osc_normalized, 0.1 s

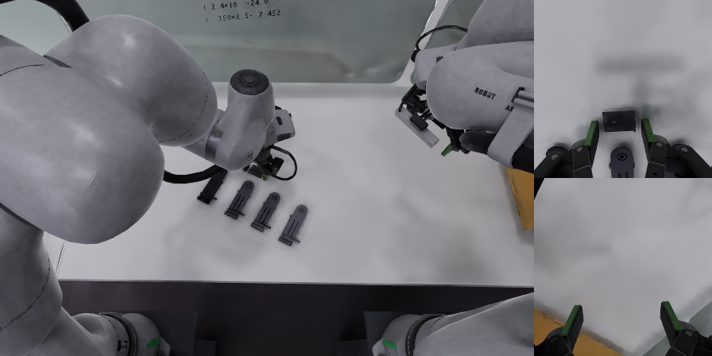R 386 -309 236, 0 0 -100, 77 64 0, 90. L 421 39 16, -1 0 -100, -45 -89 0, 54. Camera 3 2 849, 43 1 -90, 0 -100 -1

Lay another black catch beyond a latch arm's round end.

[0.000, 0.000, 0.000, 0.000, 0.000, 0.000, -1.00, 0.007, 0.005, 0.055, 0.000, -0.004, -0.001, -0.20]
